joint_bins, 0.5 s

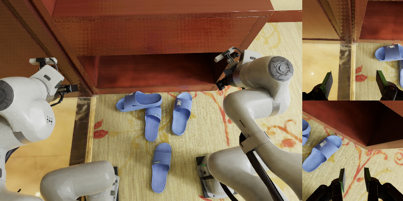R joints 5 -63 -8 -164 -9 126 -24, 343 -321 364, 42 1 -91, 43 -88 19, 41. L joints 5 -63 6 -160 1 126 10, 350 361 409, 50 -1 -87, -1 -100 1, 87. Camera -31 43 1086, 40 -4 -92, -11 -99 0

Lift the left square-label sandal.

149 138 121 121 112 136 83 121 128 128 128 128 128 128 128 253
